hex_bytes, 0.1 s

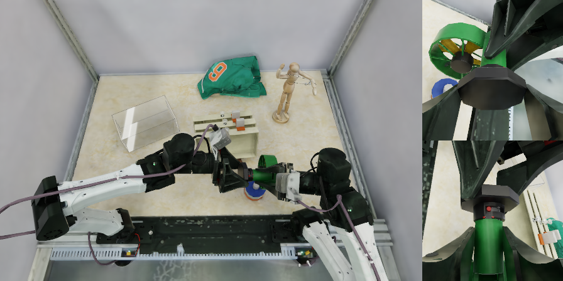R 113 677 270, -96 20 19, 6 -52 85, 32. L 68 678 281, 99 15 6, 11 -42 -90, 70. Camera 952, -3 87 50, 100 3 0

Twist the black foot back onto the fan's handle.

7FE805800800800800FFF7FF7EE8018087F795DA6E
